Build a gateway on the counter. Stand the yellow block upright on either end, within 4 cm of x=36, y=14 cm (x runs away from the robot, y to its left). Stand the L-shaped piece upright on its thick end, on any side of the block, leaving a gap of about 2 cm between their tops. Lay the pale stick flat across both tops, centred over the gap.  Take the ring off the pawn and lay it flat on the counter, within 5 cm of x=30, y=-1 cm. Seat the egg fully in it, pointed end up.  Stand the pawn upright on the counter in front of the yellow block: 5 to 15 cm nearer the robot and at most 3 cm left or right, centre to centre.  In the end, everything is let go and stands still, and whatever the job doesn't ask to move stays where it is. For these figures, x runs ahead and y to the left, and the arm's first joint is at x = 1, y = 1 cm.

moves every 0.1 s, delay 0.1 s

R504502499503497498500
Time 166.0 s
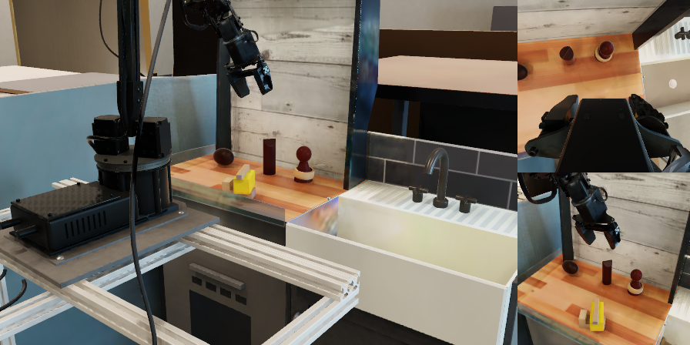C517 R500539496540591511434520573056

R505503500507494497500
R510508498509491496500
R514511498512488495500
R517518496512489495500
R518523495511490496500
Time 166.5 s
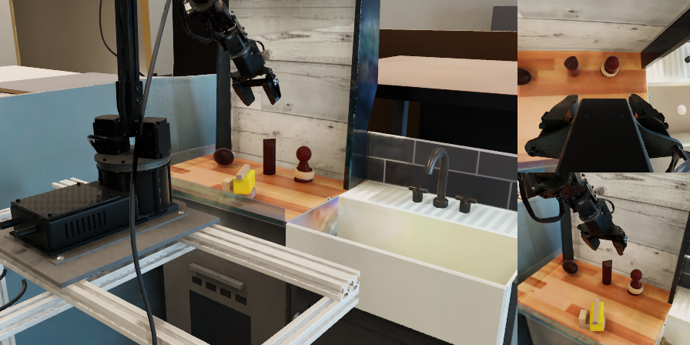C517 R505545496543584535423513563056

R519523495511489496500
R520524494512490497500
R521526494512491498500
R520527494510494499500
R515520495507498500500
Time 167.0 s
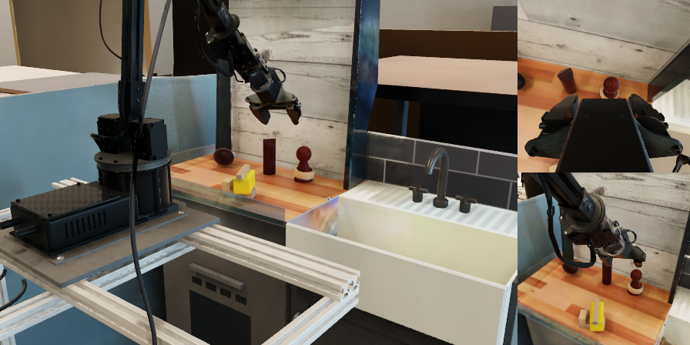C517 R515555496538567563411507546056

R512517497506499501500
R511513502507497501500
R510513502505497501500
R509511502505499500500
R506507502504500500500
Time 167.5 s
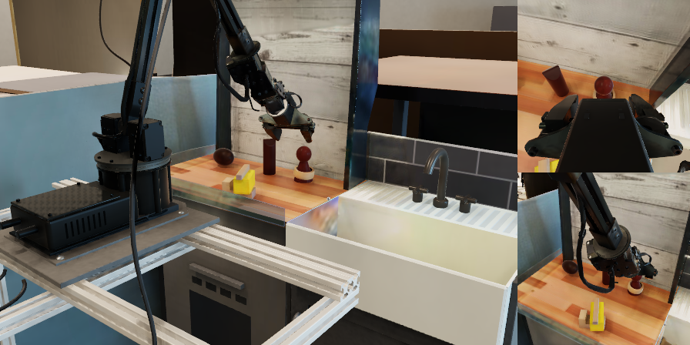C517 R518560495535561571409503542056

R504506502502499500500
R504506503502499501500
R504507504502499501500
R504507505503499500500
R503506505503499500500
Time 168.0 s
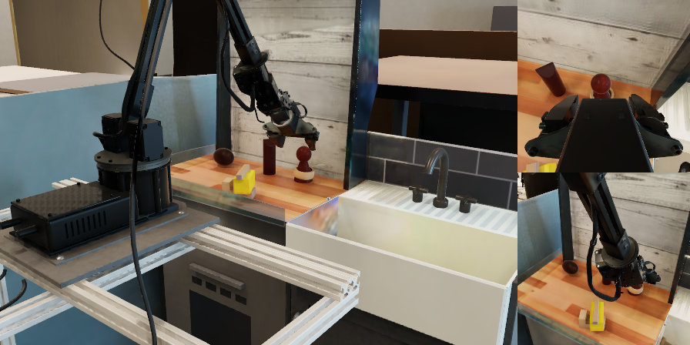C517 R519563496533559573409501541056

R502503504
R502501503
R501499503
R501499503
R501499503
R501499503
R501500502
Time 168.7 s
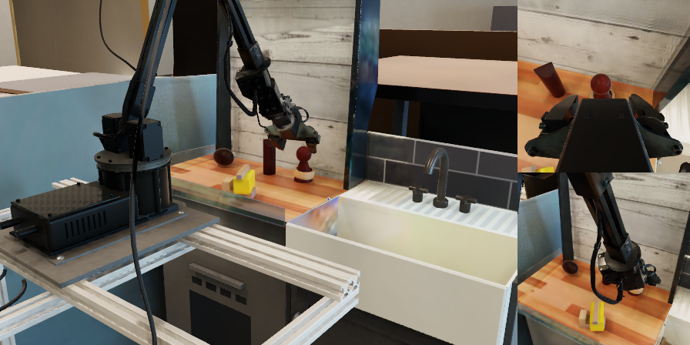C517 R520564496533559574408500540056

hold
hold
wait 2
R500509509
R500518517501499501500
R502526520
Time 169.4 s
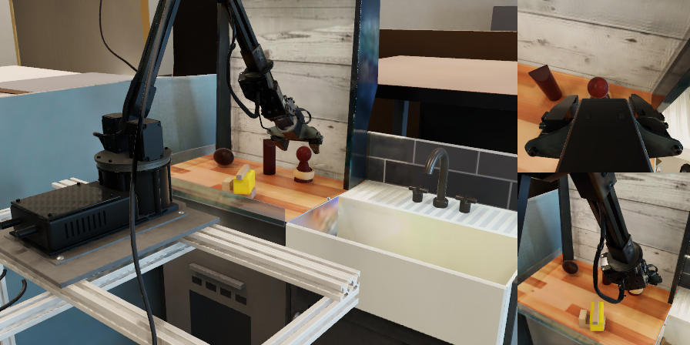C517 R522567499534557575409500541056

R501530521
R501526517
R500521514
R499514510
R499510508
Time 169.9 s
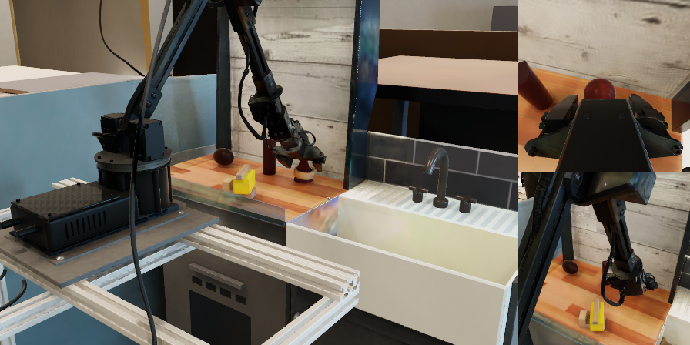C517 R524578507532558575408500540056

R499507506
R499505505
R498503503500500500476
R497501502500500500476
R497500501500500501487
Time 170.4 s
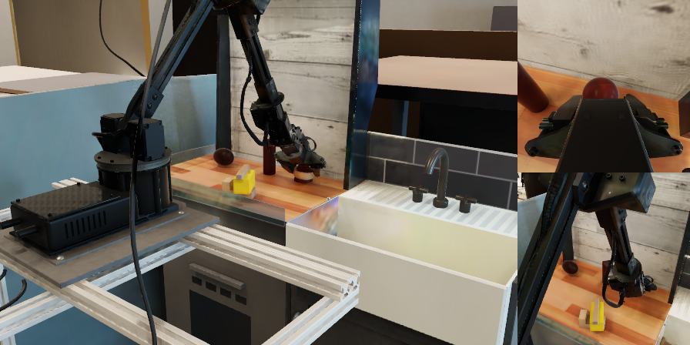C517 R525579508533558575408500540041

R498499502500500501491
R498500501500499500491
R497500501500499500491
R496493500499500501490
R496484498498499501490
R500479495498501501490
R506475494
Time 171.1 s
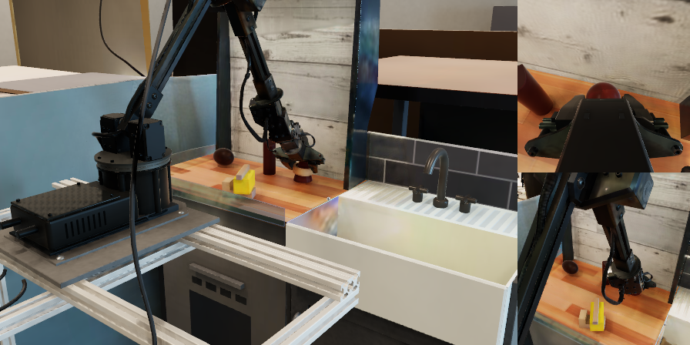C517 R524574508532558575408499540041

R504475495
R503475496
R503475495500501499490
R502475495500501498490
R497479483501495494490
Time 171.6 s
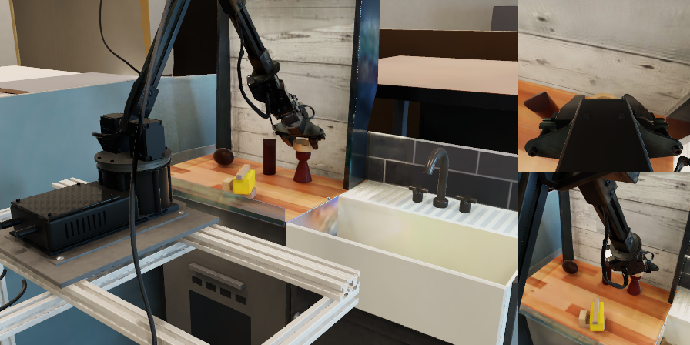C517 R524563509532558575408499539041

R492483472503490491490
R491494465502491493490
R492502462500493496490
R492506462499494497490
R493512464499495500490
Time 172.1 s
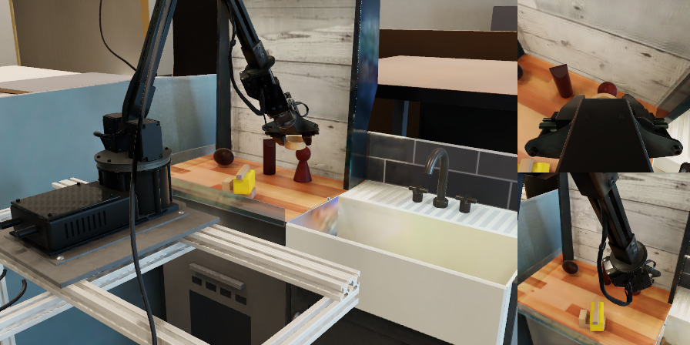C517 R516563493522554582402508521041

R494517468499497502490
R494519470498498503490
R495515477498499503490
R497517483498500504490
R498516487499500504490
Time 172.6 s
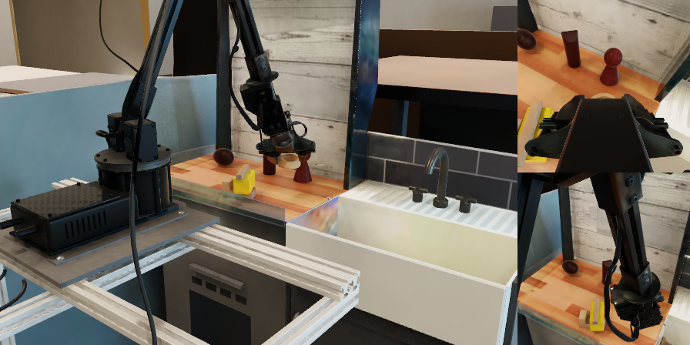C517 R514568483517554582401506516041

R496516489498500504490
R497514490498500504490
R497511491499500503490
R498508493
R499507495499500502490
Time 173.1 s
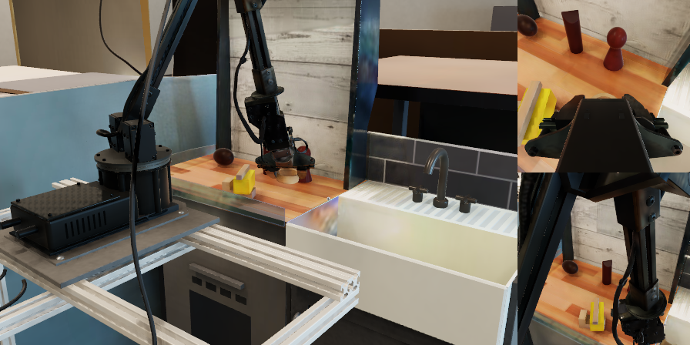C517 R513573481514556581401503515041

R500508497
R501509497499500502490
R502509498
R502505498
R502501498
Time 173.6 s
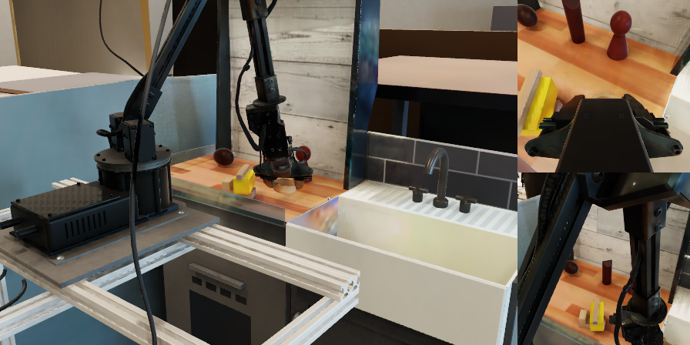C517 R512577480512558580401500515041

R502500498
R502500499
hold
hold
hold
hold
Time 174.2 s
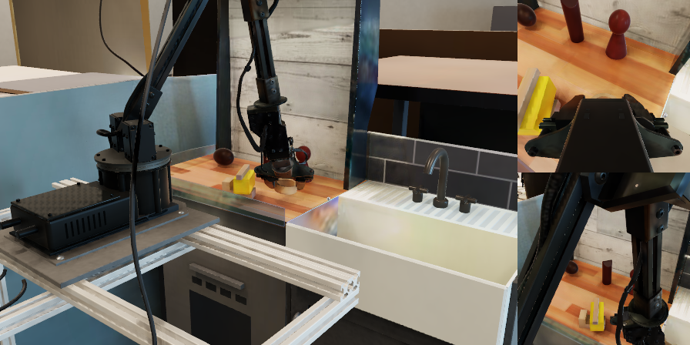C517 R513577479512558580401500515041

hold
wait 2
R495507499496500499490
R491513498492500498490
R491515498492500498490
R494513500493499496490
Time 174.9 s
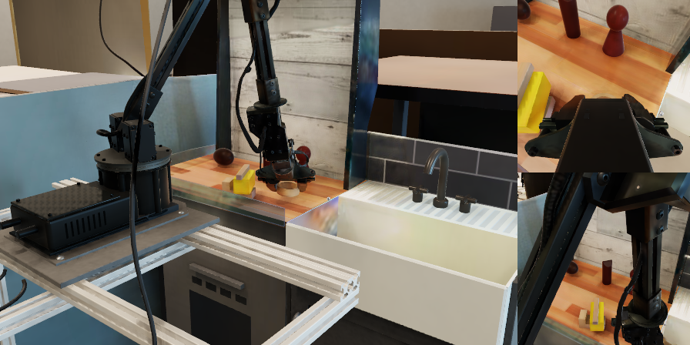C517 R514580479516561577401508515041

R495510500494500497490
R494509499495500499490
R494506499497499500516
R495504498497500501516
R496503498498500501511
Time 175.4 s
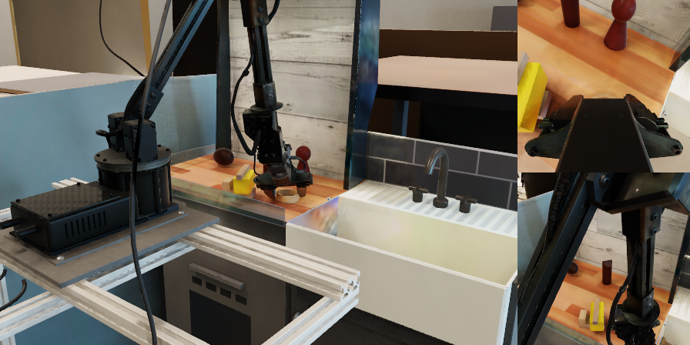C517 R514581480519563576402511515054

R494503498
R494503498497499501500
R495504498497500501500
R496503499
R497494494
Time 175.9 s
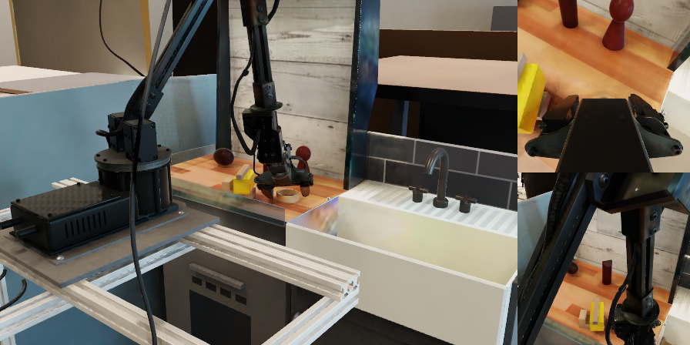C517 R514581480520563575402511516055

R498485489499500500500
R500472491502503499495
R504463494504505498495
R514458517507506497500
R520459538509507497500
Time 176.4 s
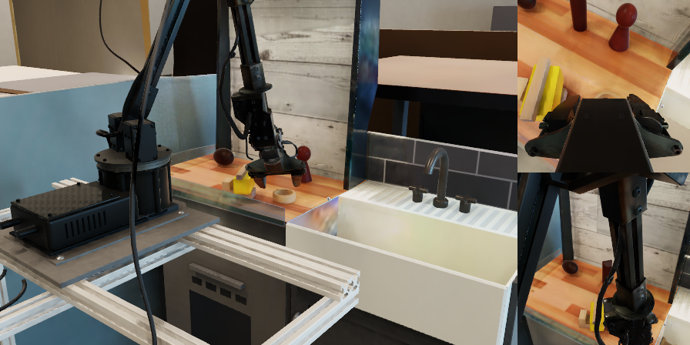C517 R512571478521565573403508521051

R517469544509505498500
R512478542508504500500
R509486532505504502500
R508489527505503502500
R508491523505503501500
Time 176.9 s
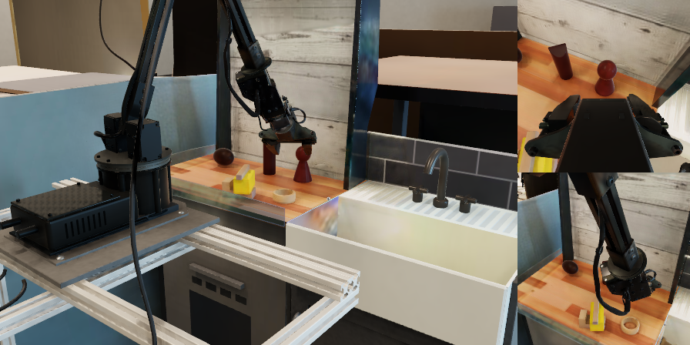C517 R518563494526559577404505528051

R508495519504503502500
R506495516503502502500
R506495513503502501500
R504495509503501500500
R504498507
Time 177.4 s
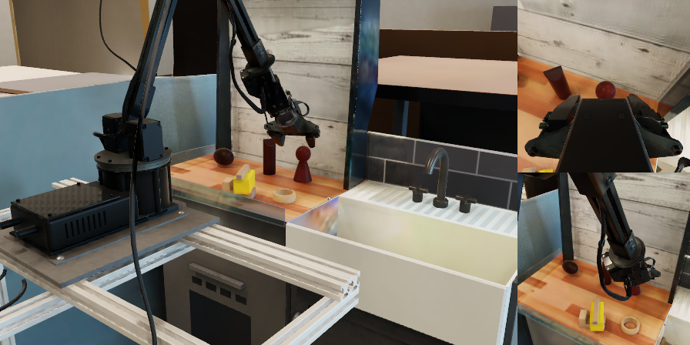C517 R519563499526558577405502530051

R505499508502502501500
R506500509502502502500
R505499509502502501500
R505499508
R503498506
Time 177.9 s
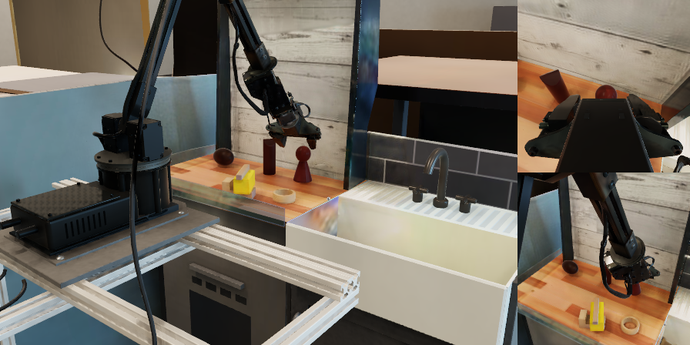C517 R520564502526558577405500532051

R503496504
R504495503
R504496503
R504495503
R504495503
R503496502
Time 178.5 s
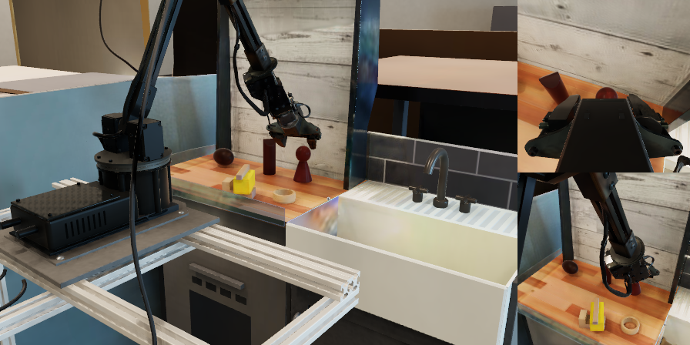C517 R520564502526558577405500532051

R502498501
hold
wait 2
R502506507502499500500
R504512513502498499500
R503517512
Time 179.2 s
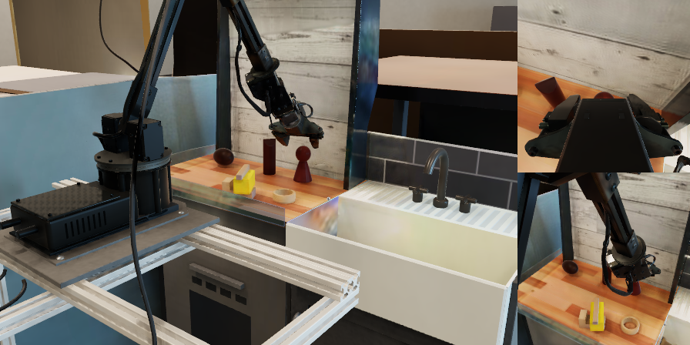C517 R523566505527557578406500533051

R501517510501498501500
R500513508
R500510506
R499506505
R499504504
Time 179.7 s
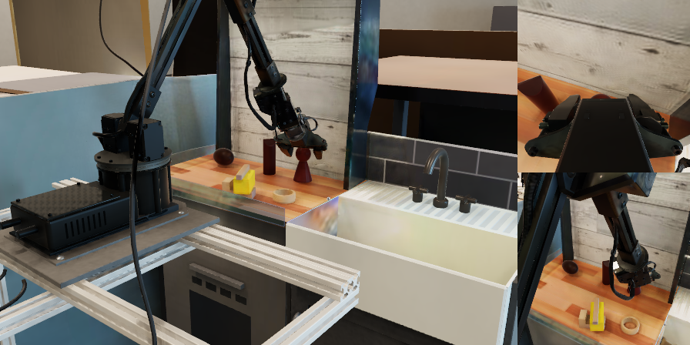C517 R524571508526556578405499532051

R499502502500499500469
R498501502501499500469
R498501502501499499482
R498500502500499499491
R498500501500499500491
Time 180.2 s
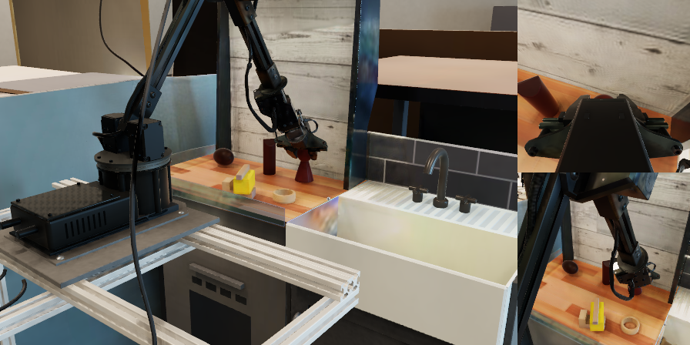C517 R524571508526556579405500532030

R497500501500498500491
R497491499
R497482497498500500490
R482474494502499500490
R470464493507499498490
R463474491506498500490
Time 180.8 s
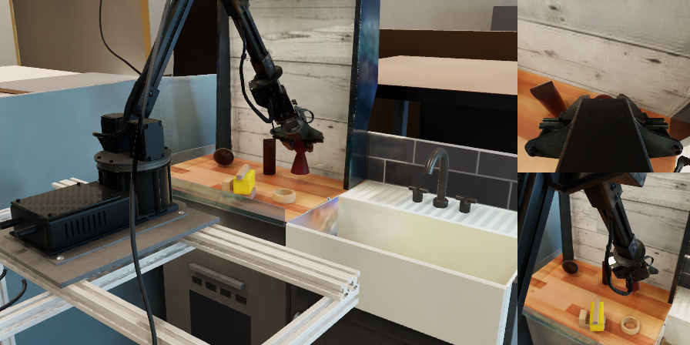C517 R517563506525553581405498531030

R461482492505497500490
R462487490504497500490
R474491495502497500490
R475493495501497499490
R468494491502497499490
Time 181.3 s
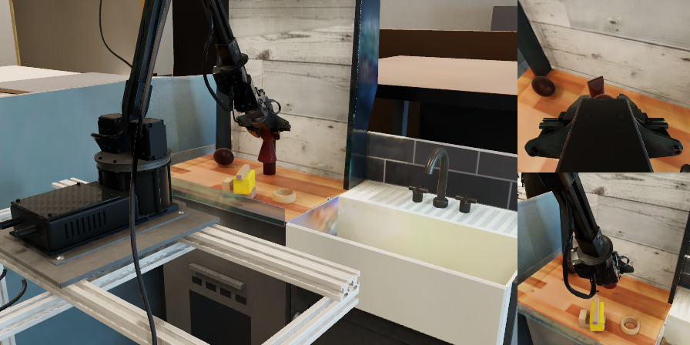C517 R502559502523550584404497528030

R461494490502495500490
R473495495501496500490
R474497494501496499490
R468500491500495498490
R463502490499494499490
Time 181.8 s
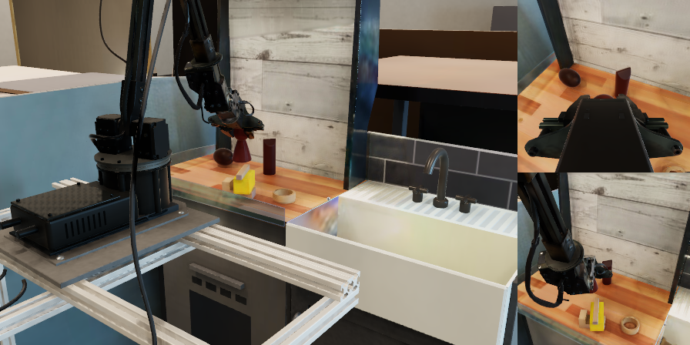C517 R489559499519549585403498523030

R473500494500495499490
R480505495499495499490
R484510495497497500490
R485512494496497501490
R487510495497497500490
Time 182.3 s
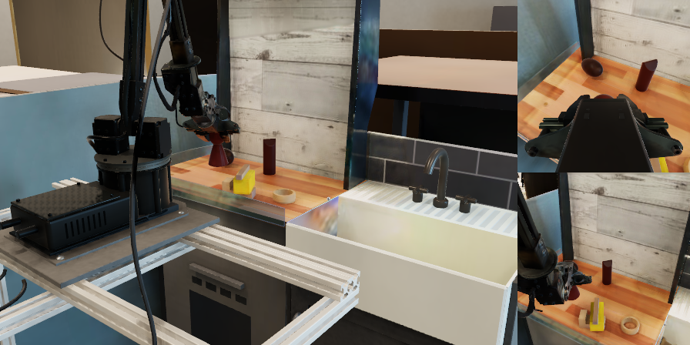C517 R479561497514550585401499517030

R490510494497498500490
R491508496497498500490
R494504497
R496505498
R497508499498499501490
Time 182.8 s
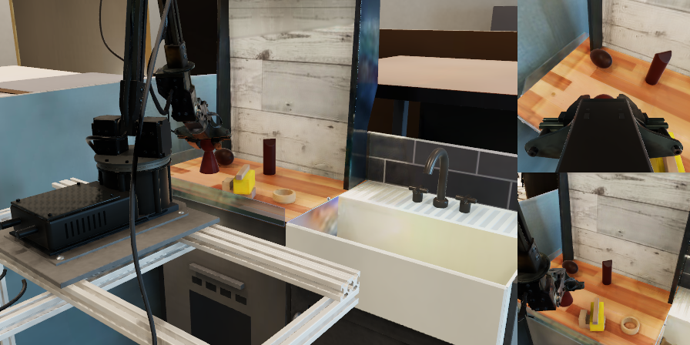C517 R477563497513552584401500515030

R497509499
R498508500497499500490
R498505500
R499502500
hold
